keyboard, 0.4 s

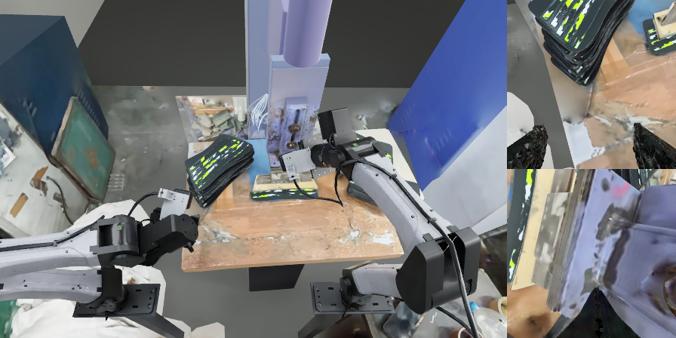R 137 659 501, -32 77 55, -31 -63 71, 0. L -170 704 342, 19 66 73, 97 1 -26, 62. Camera 853, 0 82 57, 100 0 0

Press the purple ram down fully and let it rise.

R> a3 f28 w6 L> x1
